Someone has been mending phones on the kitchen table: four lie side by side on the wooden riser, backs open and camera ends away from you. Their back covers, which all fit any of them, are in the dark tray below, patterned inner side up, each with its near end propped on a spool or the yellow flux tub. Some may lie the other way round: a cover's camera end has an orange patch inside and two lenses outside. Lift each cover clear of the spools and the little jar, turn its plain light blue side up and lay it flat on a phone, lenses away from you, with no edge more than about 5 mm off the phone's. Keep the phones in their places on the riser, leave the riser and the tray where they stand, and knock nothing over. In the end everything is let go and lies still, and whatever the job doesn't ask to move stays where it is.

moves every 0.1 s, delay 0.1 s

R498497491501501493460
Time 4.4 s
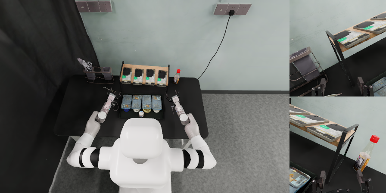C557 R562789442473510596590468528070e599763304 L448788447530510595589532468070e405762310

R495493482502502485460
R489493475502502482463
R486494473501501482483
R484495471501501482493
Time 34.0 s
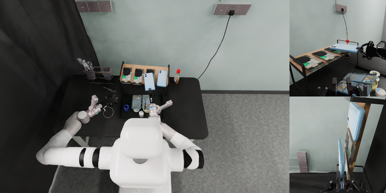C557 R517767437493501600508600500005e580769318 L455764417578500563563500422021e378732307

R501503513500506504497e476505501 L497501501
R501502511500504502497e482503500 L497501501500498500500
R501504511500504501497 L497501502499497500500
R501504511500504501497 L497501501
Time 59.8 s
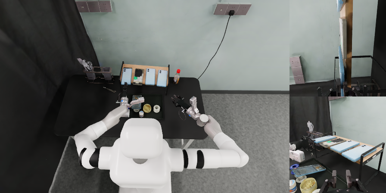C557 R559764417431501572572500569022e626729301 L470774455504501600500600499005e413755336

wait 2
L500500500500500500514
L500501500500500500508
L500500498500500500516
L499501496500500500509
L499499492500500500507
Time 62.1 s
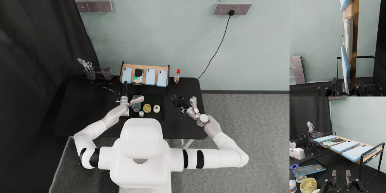C557 R559764417431501572572500569022e626729301 L470771456504501600500600499021e412754336

hold
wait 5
L502501490498500501500
L504501479496500501500
L508501469496501500500
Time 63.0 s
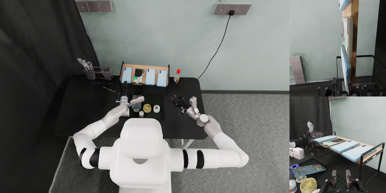C557 R559764417431501572572500569022e626729301 L470771454504503600499600497021e411754336

L510505464495501500500
L508506469495500500500
L510507470496500500500
L512508467496500500500e498508485
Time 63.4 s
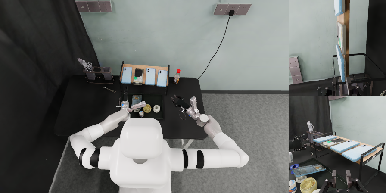C557 R559764417431501572572500569022e626729301 L473772442503509600499600491021e407753333

L514512464495501500500e499509484
L514514465494500499500
L514514466495500500500
L516514466495500500500
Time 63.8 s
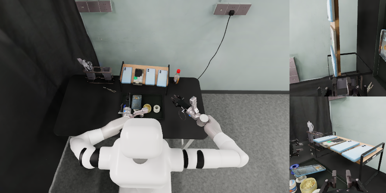C557 R559764417431501572572500569022e626729301 L477776429503515599499599485021e406756328

L516517467495500499500e508514483
L518518468495501499500e513520473
L516522468494500499500
L515524472494500499500
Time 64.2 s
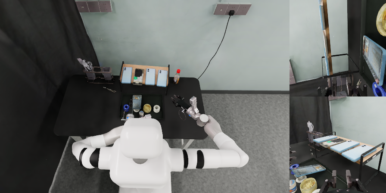C557 R559764417431501572572500569022e626729301 L483782417503521598498598479021e409761322

L512523478494500499500
L509520483495499500500e513512480
L507516486497499500500e513511479
L505514489
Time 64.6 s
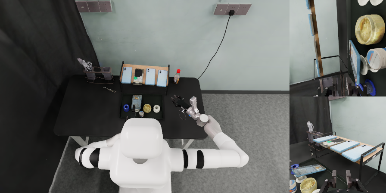C557 R559764417431501572572500569022e626729301 L488789409503526596498596474021e414766314

L502512494498500500500
L502511497
L502511498498499500500e512508481
L501510498e513509478
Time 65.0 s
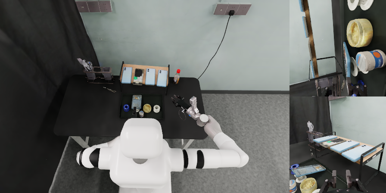C557 R559764417431501572572500569022e626729301 L489793407504528596498596472021e417768310

L499512497
L500511498
L501509498498500500500
L501506498e511505481
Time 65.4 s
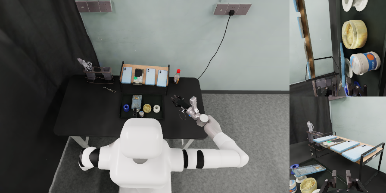C557 R559764417431501572572500569022e626729301 L489797407503530595499595470021e420770305

L500503499e510505482
L498506497
L499503498
hold
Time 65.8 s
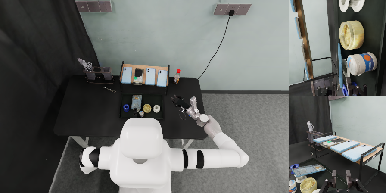C557 R559764417431501572572500569022e626729301 L490798407503531595499595469021e422771301

hold
hold
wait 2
L500501506
L500502510
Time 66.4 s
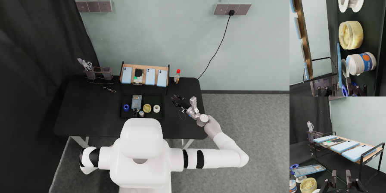C557 R559764417431501572572500569022e626729301 L490798407503531595499595469021e423771301

L500501510
L500500509500500500494e511503492
L500501509500500500494e513504490
L499505506499499499495
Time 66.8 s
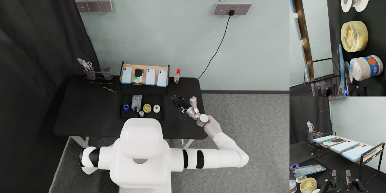C557 R559764417431501572572500569022e626729301 L490798411503531595498595469019e425772301

L499504504
L500502505
L500502507
L501500506e508502496
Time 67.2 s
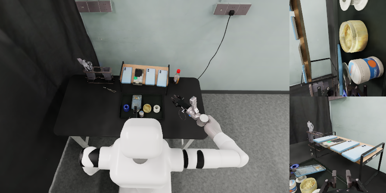C557 R559764417431501572572500569022e626729301 L490800412503531595499595469016e427773299

L500499503e508502493
L500502499499500500484
L500502499499500500484
L501501500500500500492
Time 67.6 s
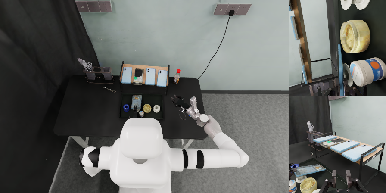C557 R559764417431501572572500569022e626729301 L490799413502531595499595469006e429773298

hold
hold
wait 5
L500489495503501498496
L500477491505501496496
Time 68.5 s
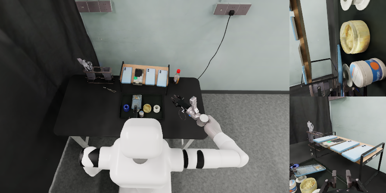C557 R559764417431501572572500569022e626729301 L490799413503531595499595469005e429773297

L500465487508502491496
L501457485510504487496
L500458485510506485496
L499459487509506484496
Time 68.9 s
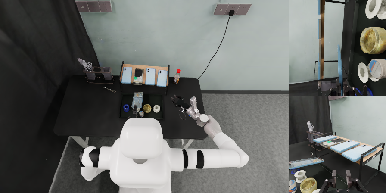C557 R559764417431501572572500569022e626729301 L491785408511519598512597480005e425772291

L499461491507507484496
L500461493506509484496
L499461497506510485496
L499462500505510486496
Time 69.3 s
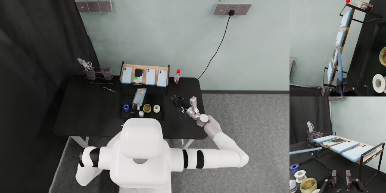C557 R559764417431501572572500569022e626729301 L492770405527506596533593485005e420769284

L497476501496505470496
L497490501488501453496
L497498500484499447496
L496500501483498447496
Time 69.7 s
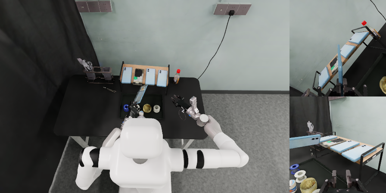C557 R559764417431501572572500569022e626729301 L493762404535500594579554471005e425769278

L496500501482498447496
L497500500483499446496
L496499500483499446496e527497487
L496501501483499447496e519497492
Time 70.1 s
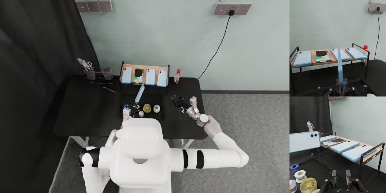C557 R559764417431501572572500569022e626729301 L492762404534500594590473467005e440769269

L498499501483499449496
L498499501483499448496
L498499513489496463496e516502508
L497500525494494479496e504510524
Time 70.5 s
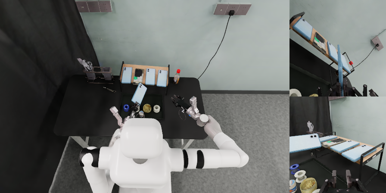C557 R559764417431501572572500569022e626729301 L492762405533500595555419481005e449768267

L502499533497495485496
L502498536497494484496
L500501537497494484496e510509536
L500502538497494484496e502509539
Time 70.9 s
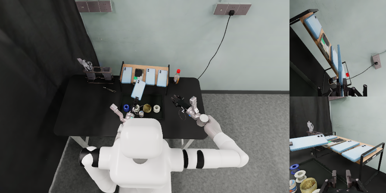C557 R559764417431501572572500569022e626729301 L492764418524501597534406492005e455771277

L501500524499497492496
L503500524500497492496
L501505531499495488496e502503532
L500504529499496490496e494504532
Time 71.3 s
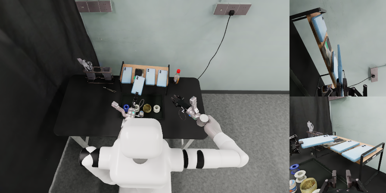C557 R559764417431501572572500569022e626729301 L492766430516501599515401498005e457773289

L502502527500498493496
L501504527500498493496
L500504526499497493496e495500529
L499503522499497495496e488501527
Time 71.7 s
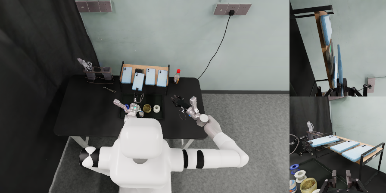C557 R559764417431501572572500569022e626729301 L493769439513501599506400500005e457773298

L502499514
L502499511501500499496
L500500511e487500516
L499501511e482500518
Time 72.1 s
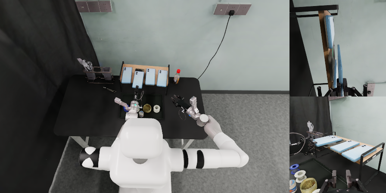C557 R559764417431501572572500569022e626729301 L493770445512501599501400501005e455773305

L500499509501500501496
L501499508
L501499508501500499496e487498514
L500499509e483498517
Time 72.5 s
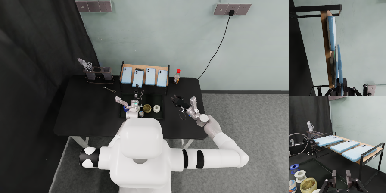C557 R559764417431501572572500569022e626729301 L493771448511501599499400501005e451773311

L500498507
L501497503
L500498501
L500498501
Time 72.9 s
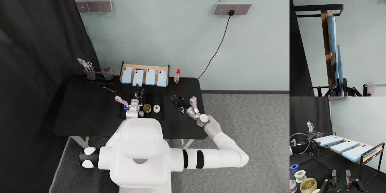C557 R559764417431501572572500569022e626729301 L493771450511501599500400501005e448772314

L500498501
L500498501
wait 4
L500502502
L500504504
L500505504
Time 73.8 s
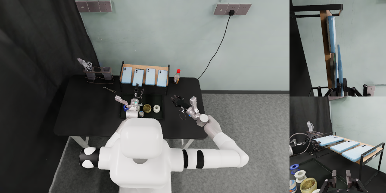C557 R559764417431501572572500569022e626729301 L493771450511500599501400500005e447772315

L500505503e488498510
L500505503e485497511
L501503503
L501502502
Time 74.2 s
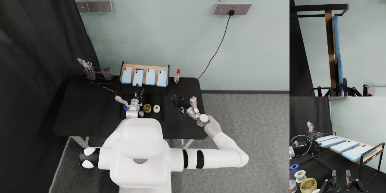C557 R559764417431501572572500569022e626729301 L493774452511500599500400500005e444771318

hold
Le495499503
Le495499503
hold
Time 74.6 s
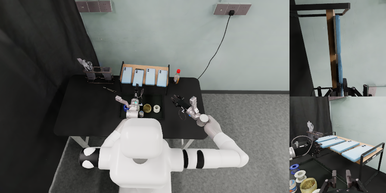C557 R559764417431501572572500569022e626729301 L494774452511500599500400500005e444771319

hold
hold
hold
L500501499499500500514
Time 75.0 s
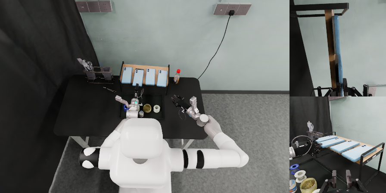C557 R559764417431501572572500569022e626729301 L494774452511500599501400500005e443771319

L500501500499500500508
L500499498500500500516
L500499496500500500509e490499502
L499499490500500500507e487500498
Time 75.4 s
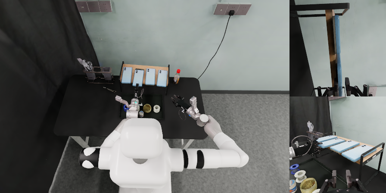C557 R559764417431501572572500569022e626729301 L493774451511501599500400501020e442771319

L499497487
L500497488
L500499491
L499497496
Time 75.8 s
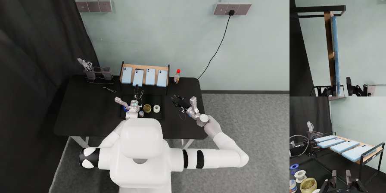C557 R559764417431501572572500569022e626729301 L493773448511500599501400500022e439771318

L499496498
L500497504
L501498508e497496511
L501499507e496496511
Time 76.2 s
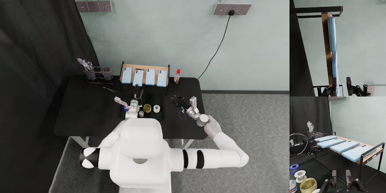C557 R559764417431501572572500569022e626729301 L493771448511501599500400501022e438771318

L500499506
L500501506
L501501508
L501500505
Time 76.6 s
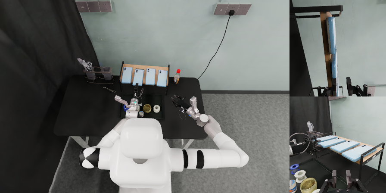C557 R559764417431501572572500569022e626729301 L493771450511501599501400500022e438770321

L500500505
L501501506
L501500505
L500500502e496497506
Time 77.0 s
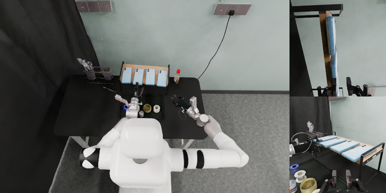C557 R559764417431501572572500569022e626729301 L493771453511500599501400500022e439770323

Le495498504
hold
hold
hold
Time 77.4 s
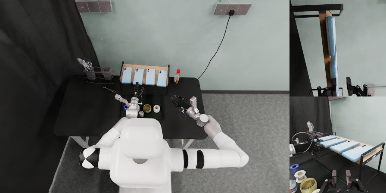C557 R559764417431501572572500569022e626729301 L493771453511501599500400501022e437769323

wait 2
L500496490
L499491479
L495482467
L491476460
L489475466
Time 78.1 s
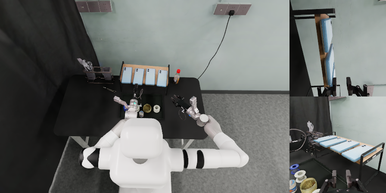C557 R559764417431501572572500569022e626729301 L491765444511501599501400501022e433770319

L491478473
L494488486
L499496494
L500502499
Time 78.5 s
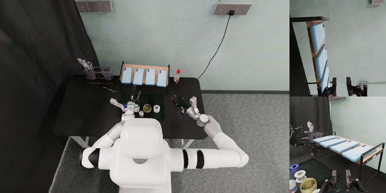C557 R559764417431501572572500569022e626729301 L488758436511500599501400500022e426770314

hold
hold
hold
hold
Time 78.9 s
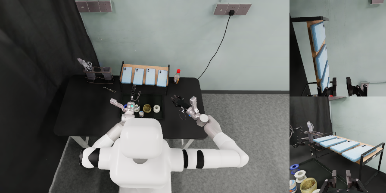C557 R559764417431501572572500569022e626729301 L488758436511501599501400500022e426770314

hold
hold
hold
hold
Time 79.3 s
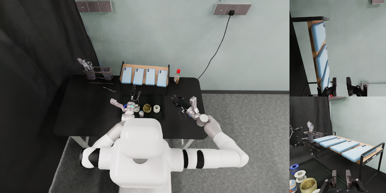C557 R559764417431501572572500569022e626729301 L488758436511501599501400501022e426770314

hold
hold
hold
hold
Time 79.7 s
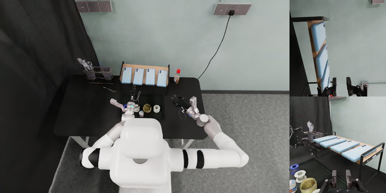C557 R559764417431501572572500569022e626729301 L488758436511501599501400501022e426770314

done
